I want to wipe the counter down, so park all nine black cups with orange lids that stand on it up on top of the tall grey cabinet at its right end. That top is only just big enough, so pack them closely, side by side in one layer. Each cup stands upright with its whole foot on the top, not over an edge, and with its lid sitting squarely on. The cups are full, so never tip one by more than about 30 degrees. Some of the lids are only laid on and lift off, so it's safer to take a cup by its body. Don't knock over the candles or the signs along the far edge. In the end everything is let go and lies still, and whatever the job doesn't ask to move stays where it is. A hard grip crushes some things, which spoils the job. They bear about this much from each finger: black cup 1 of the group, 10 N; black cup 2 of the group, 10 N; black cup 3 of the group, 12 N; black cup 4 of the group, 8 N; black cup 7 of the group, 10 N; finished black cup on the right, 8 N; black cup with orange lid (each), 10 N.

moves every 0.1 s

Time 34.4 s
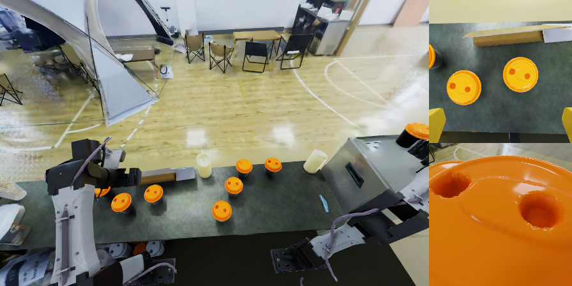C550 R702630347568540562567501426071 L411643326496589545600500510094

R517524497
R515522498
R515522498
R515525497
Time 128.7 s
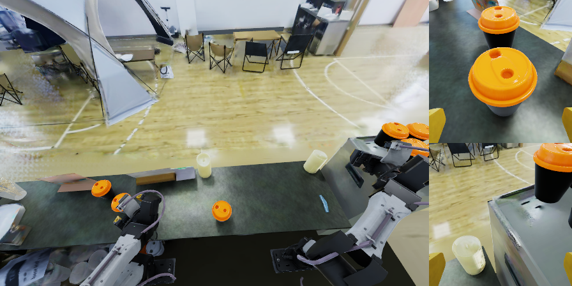C550 R641632347531535588594500466093 L399687316422540547552501585094

R406550558498461502500
R396552548498460502500
R388553537498459502500
R383554524497459502500
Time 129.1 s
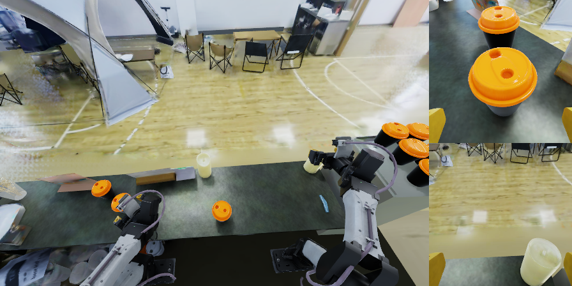C550 R607645363491535593600500509093 L399687316422540547552501585094

R380554510497458502500
R380554495497458502500
R383553480497459501500
R388552466497459501500
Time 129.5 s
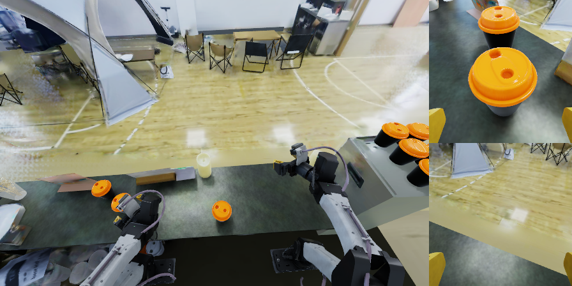C550 R568659361451535580585500552093 L399687316422540547552501585094

R396550454497460501500
R405548444497462501500
R416546437497463501500
R428543433497465500500
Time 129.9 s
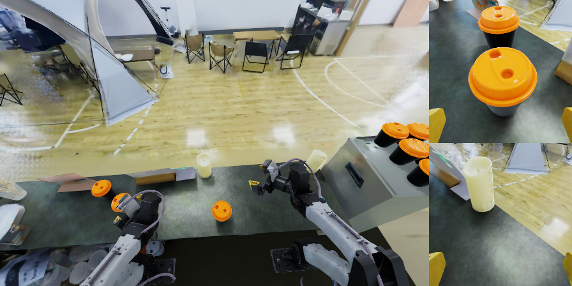C550 R538671344423535554558500582093 L399687316422540547552501585094

R440541431497468500500
R451537432497470500500
R461534435497473500500
R471531441497477500500
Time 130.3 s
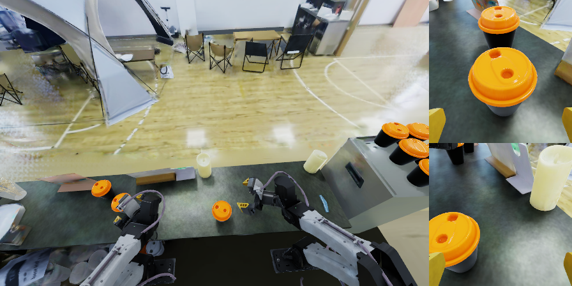C550 R522679325411535529531500595093 L399687316422540547552501585094

R479527448497480500500
R486523457497484500500
R492519468497488499500
R497516477497492499500
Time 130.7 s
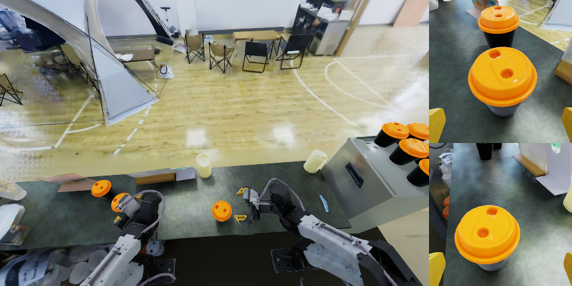C550 R518682316408534517518500598093 L399687316422540547552501585094

R499514483497494499500
R500515484497495499500
R500515484497495499500
R500515485497496499500
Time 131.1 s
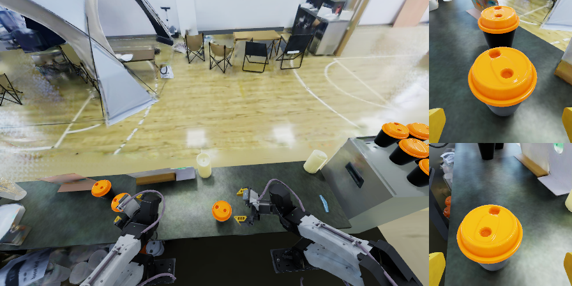C550 R518683315408535516517500598093 L399687316422540547552501585094

R500513486497496499500
R500510489497497499500
R500505493
R500503496
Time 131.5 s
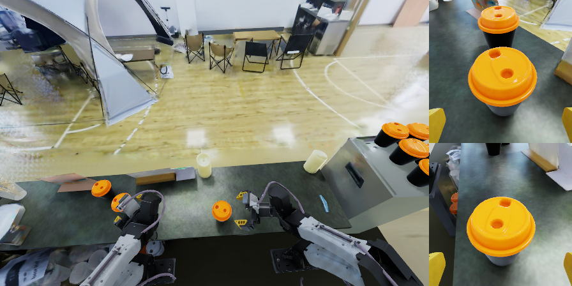C550 R518685312407536513515502599093 L399687316422540547552501585094

R500502498
hold
hold
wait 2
R497506501 L496507502
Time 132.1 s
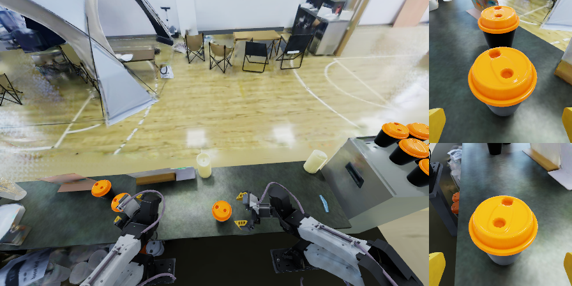C550 R518685311407535512514502599093 L399687316422540548552500585094

R495511501 L493514504
R494517502 L491519503497500501500
R495519503498501499500 L490521501494500502500
R495517504498503498500 L490518501494501502500
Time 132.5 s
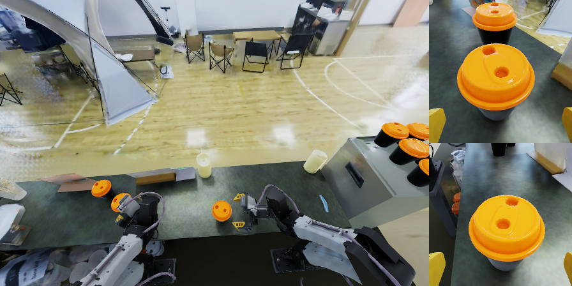C550 R515689311406533510511500599093 L397692319422538550552495585094

R496517504497503498500 L490515501494501502500
R496515505497504498500 L491514501494501501500
R496514506497504498500 L492512501495501501500
R496513505497504498500 L493511501495500501500
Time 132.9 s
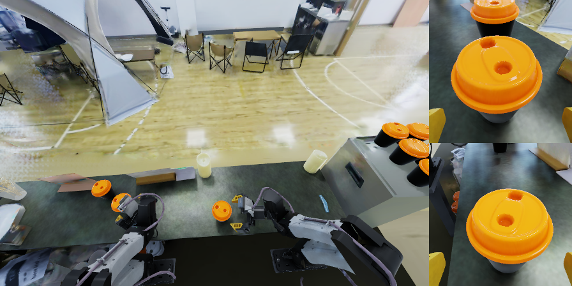C550 R513692311406534510510500599093 L395696320422539549552498585094

R497512506497504498500 L493511501495500501500
R497512506497504498500 L493509501496500501500
R497511506498504498500 L493508500497500501500
R497511505498504498500 L493508500496500501500
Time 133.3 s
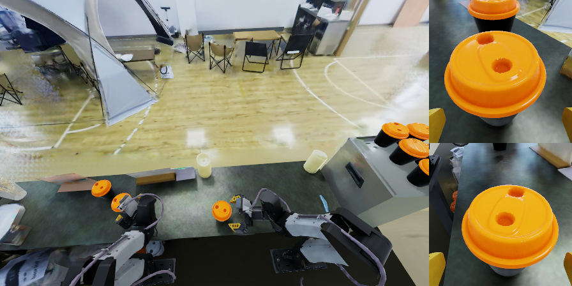C550 R512694311406534510510500599093 L394698321422539549552498585094

R497510505498504498500 L493508500496500501500
R498510505497504498500 L493508500496500501500
R497510506497504498500 L493508500497500501500
R497510506498504499500 L492508500497500501500
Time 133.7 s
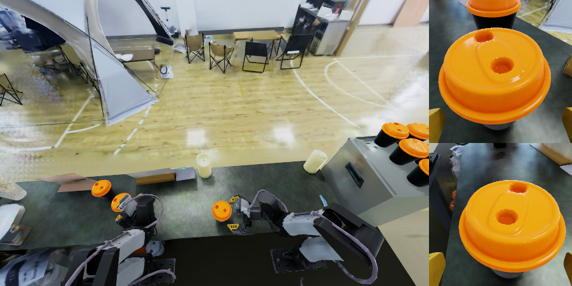C550 R510696311407534510511500599093 L392700321422539549552498585094

R496509507498504499500 L492508500496500501500
R496510506498504498500 L493508501496500501500
R496509506498504498500 L493507501496501500500
R495508508499504499500 L492507501496500500500
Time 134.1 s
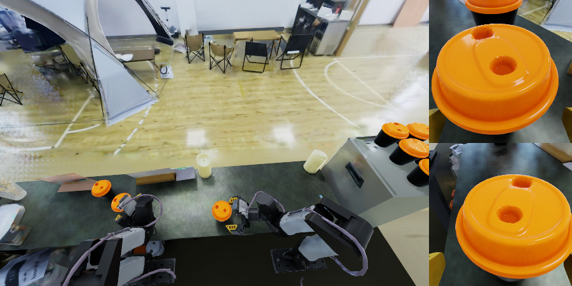C550 R509699311407535510511501599093 L391701322422540548552499585094

R495507509499504499500 L492507502497500500500
R494508509498504499500 L492508502497500501500
R492506509499504499500 L492507503
R490505510499504500500 L492507502496501501500
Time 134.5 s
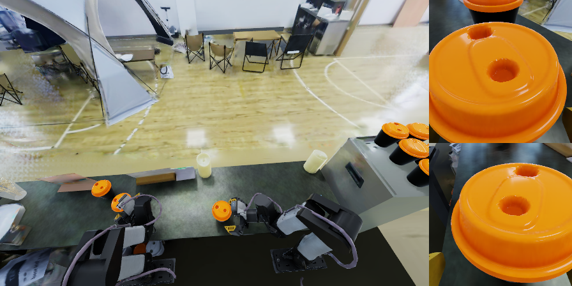C550 R508702310407536509510502599093 L389703323422540548552499585094

R489503512500504500500 L492507501497501500500
R490502513500504500500 L493505501
R489500514501504501500 L494506501497500500500
R488499514501504501500 L494506501497500501500
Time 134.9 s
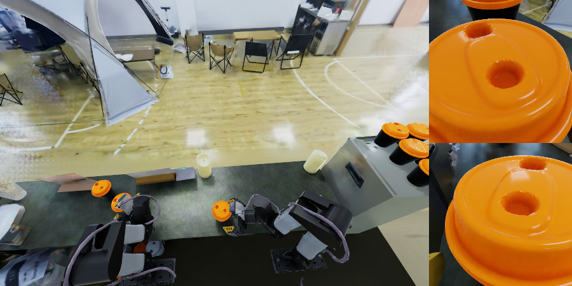C550 R506703310407537509510502599093 L387704324422540549553499585094

R488500514500504501500 L493505502
R489499514501504501500 L493504502
R492498513501504501500 L495502501
R493497512501504501500 L496501501
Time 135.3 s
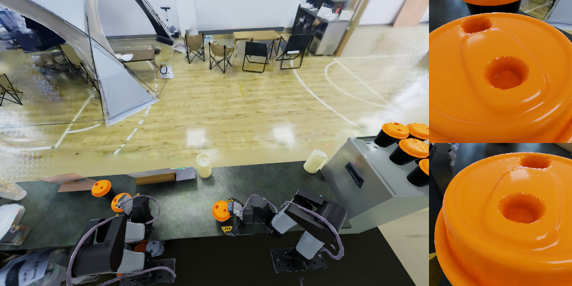C550 R504704310407537509511502599093 L387705324422540548553500585094

R494496512501504501500 L496500501
R494497512501504501500 L496500501
R494497512501504501500 L496500501
R496498510 L497499502
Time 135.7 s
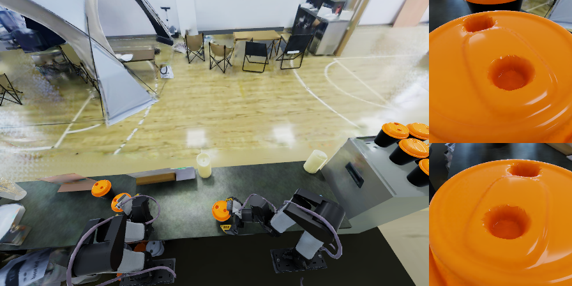C550 R503704312407536511513502599093 L386706324422541548552501585094

R498498506 L498498502
R499499503 L499498503
R500499502 L499498503
L499498503
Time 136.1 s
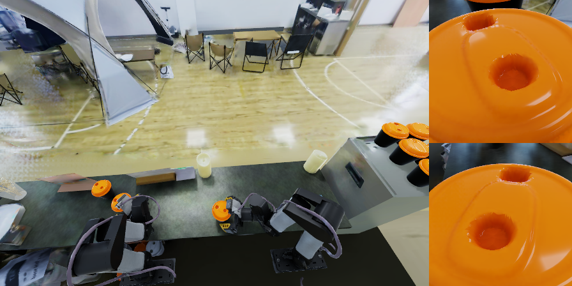C550 R503704313408536513514502599093 L386706324422541547553502585094

L499497503
L500498502
hold
hold
hold
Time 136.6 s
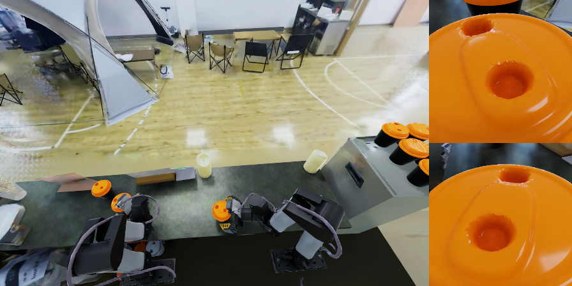C550 R503703313408536513514501599093 L386706324422541547553501585094

R500500500500499500478 L500499501500500500476
R499500499500499500478 L500499500500500500476
R499500499500499500489 L500499500500500500489
hold
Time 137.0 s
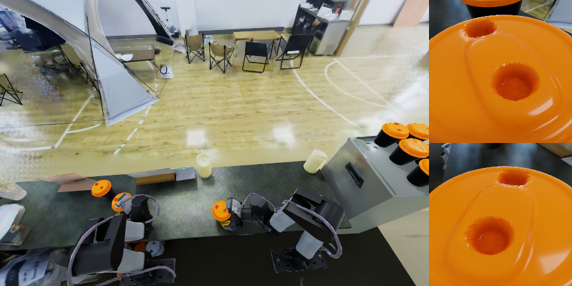C550 R503703314407536513514501599073 L386705324422541548553501585071

hold
hold
hold
hold
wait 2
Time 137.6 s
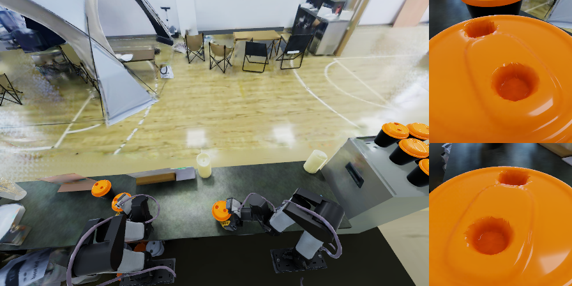C550 R502703314407536512514502599073 L386705324422541548553501585071

R500498499
R500496499 L500498500
R501494499 L500497500
R501491499 L500496501
R501486499 L500496501
